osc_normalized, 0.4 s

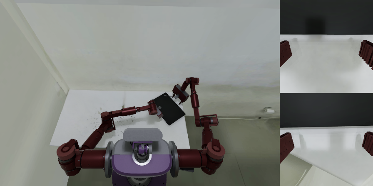R 622 -380 39, -6 11 -99, 84 54 0, 92. L 476 -171 42, 17 -28 -94, -84 -55 1, 92. Camera -138 21 1283, 56 -2 -83, -1 -100 1

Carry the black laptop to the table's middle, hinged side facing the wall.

[-0.006, 0.013, -0.119, -0.001, -0.005, 0.017, -1.00, 0.016, -0.011, -0.123, -0.001, -0.004, -0.003, -1.00]
